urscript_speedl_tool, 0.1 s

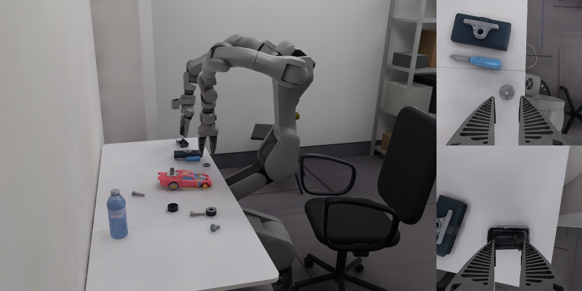R -207 757 2280, -15 99 -6, -41 0 91, 55. L -58 757 1952, -4 99 15, 96 -1 28, 50. Camera 829, 0 34 94, 100 0 0

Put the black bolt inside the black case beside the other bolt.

speedl(in_tool([-0.004, 0.002, 0.027, 0.00, 0.00, 0.00]), a=5) # right
rq_move(161) # right
speedl(in_tool([0.004, -0.002, 0.038, 0.00, 0.00, 0.00]), a=5) # left
rq_move(148) # left
